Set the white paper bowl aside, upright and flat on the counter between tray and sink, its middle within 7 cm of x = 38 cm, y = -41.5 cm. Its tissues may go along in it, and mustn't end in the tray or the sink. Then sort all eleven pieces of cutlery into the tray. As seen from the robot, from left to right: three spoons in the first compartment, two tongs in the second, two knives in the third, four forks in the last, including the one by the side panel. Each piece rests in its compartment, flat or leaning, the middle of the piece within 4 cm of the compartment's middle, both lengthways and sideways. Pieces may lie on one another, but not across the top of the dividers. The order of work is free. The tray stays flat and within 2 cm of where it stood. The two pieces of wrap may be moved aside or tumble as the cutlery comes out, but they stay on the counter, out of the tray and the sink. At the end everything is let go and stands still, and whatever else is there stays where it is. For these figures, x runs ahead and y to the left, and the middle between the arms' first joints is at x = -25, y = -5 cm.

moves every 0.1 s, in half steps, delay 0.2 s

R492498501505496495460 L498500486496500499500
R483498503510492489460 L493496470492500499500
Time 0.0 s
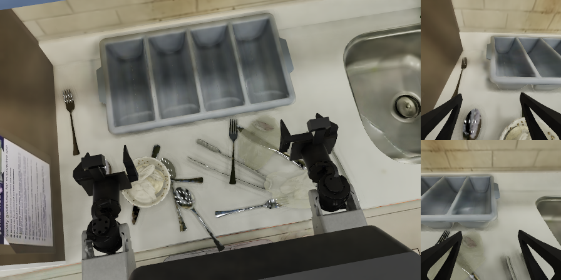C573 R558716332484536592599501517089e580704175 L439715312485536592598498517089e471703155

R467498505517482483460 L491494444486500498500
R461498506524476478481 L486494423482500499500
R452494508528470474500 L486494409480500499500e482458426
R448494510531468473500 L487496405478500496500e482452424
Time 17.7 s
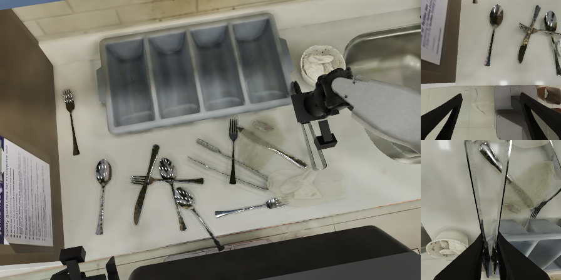C573 R558720338488598513403491478019e652653268 L435722247492582556599499516089e493672122

R412494540499504508490
R412496540499502508490
R410498540499502508490e434520556
R412500540499502506490e434514556
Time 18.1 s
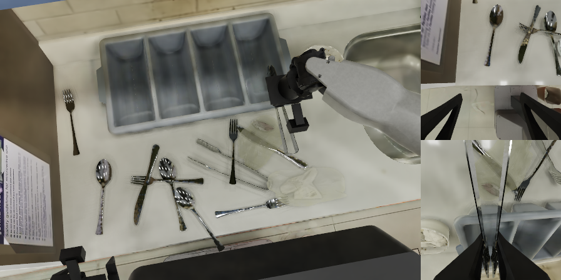C573 R542717347483598514403486480019e641660278 L435722247492582556599499516089e493672122

R414496545501502506490
R413494549501504506490
R412498542499502506490
R410502540
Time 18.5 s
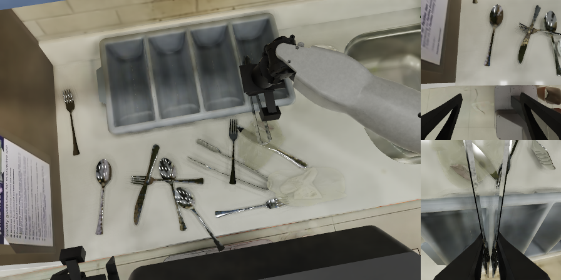C573 R525718356480597513403482482019e626664289 L435722247492582556599499516089e493672122

R408502540499502506490
R408502540499502506490e422498544
R411504538499500506490e424492544
R413496547501502506490
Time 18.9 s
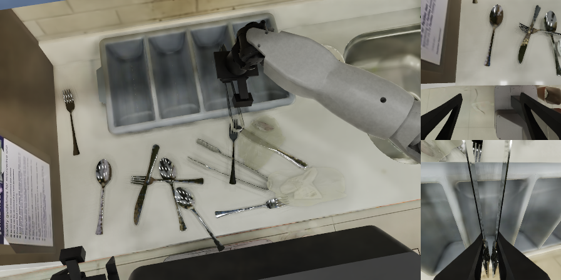C573 R511719363477597512404479483019e613667296 L435722247492582556599499516089e493672122

R411492548499502506490
R408496542499502506490
R405500537
R407502536499500506490e412484530
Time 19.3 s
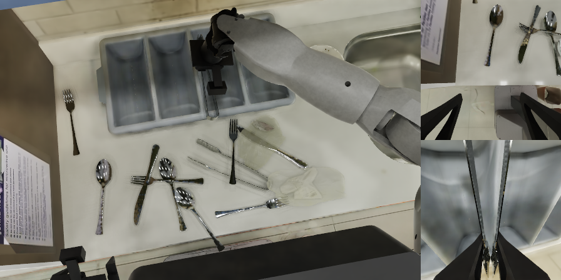C573 R495720372475596512404477485019e598666303 L435722247492582556599499516089e493672122

R424506530498500502490e423480528
R443508527501500496490
R467532517501500484490
R483560503498498473490
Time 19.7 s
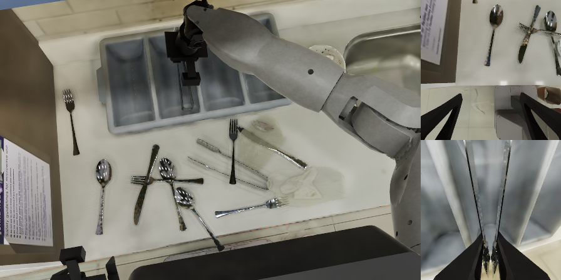C573 R480722378473596511404475485019e582665308 L435722247492582556599499516089e493672122

R489570494496496473490
R487566494498498477490e438492506
R496558499498500486490e459490505
R495538505
